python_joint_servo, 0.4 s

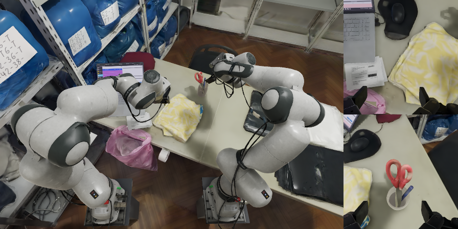R joints -56 28 55 -121 11 159 -67, 678 -302 219, 41 39 -83, 74 -67 5, 89. L joints -45 -6 11 -140 16 146 -46, 452 46 239, 26 0 -97, -1 -100 0, 89. Camera -177 -19 1164, 52 -2 -86, -2 -100 1
right.servo_j([-0.971, 0.481, 0.957, -2.104, 0.186, 2.778, -1.168])
right.gripper.move(0.089)
left.servo_j([-0.778, -0.101, 0.193, -2.440, 0.281, 2.543, -0.804])
left.gripper.move(0.089)

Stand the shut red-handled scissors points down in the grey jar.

right.servo_j([-0.971, 0.482, 0.958, -2.098, 0.191, 2.774, -1.183])
